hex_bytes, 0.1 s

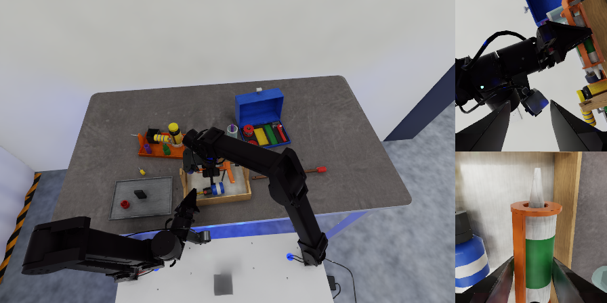R -68 794 453, -4 97 23, -11 -23 97, 34. L -117 698 302, 24 -3 97, -39 91 12, 37. Camera 881, 0 83 55, 100 1 0

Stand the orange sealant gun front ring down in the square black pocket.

80982F7707FF807814FFF8008008008008008008F9
